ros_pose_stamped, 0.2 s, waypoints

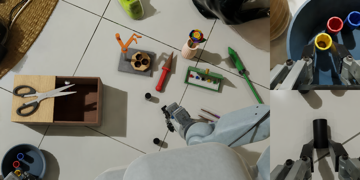R 235 -103 17, 38 18 -91, 44 -90 0, 24. L 109 493 47, 44 37 -82, 64 -77 0, 24. Camera 115 53 1435, 16 -3 -99, -17 -99 0
right_pose: {position: {x: 0.2346, y: -0.1026, z: 0.0175}, orientation: {x: -0.951, y: -0.221, z: -0.210, w: 0.047}}
right_gripper: {position: 0.0235}
left_pose: {position: {x: 0.1090, y: 0.4929, z: 0.0467}, orientation: {x: -0.897, y: -0.323, z: -0.283, w: 0.103}}
left_gripper: {position: 0.0236}

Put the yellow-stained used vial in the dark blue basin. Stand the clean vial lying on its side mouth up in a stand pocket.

right_pose: {position: {x: 0.2357, y: -0.1020, z: 0.0448}, orientation: {x: -0.950, y: -0.226, z: -0.208, w: 0.047}}
right_gripper: {position: 0.0000}
left_pose: {position: {x: 0.1097, y: 0.4932, z: 0.0462}, orientation: {x: -0.896, y: -0.327, z: -0.282, w: 0.105}}
left_gripper: {position: 0.0377}
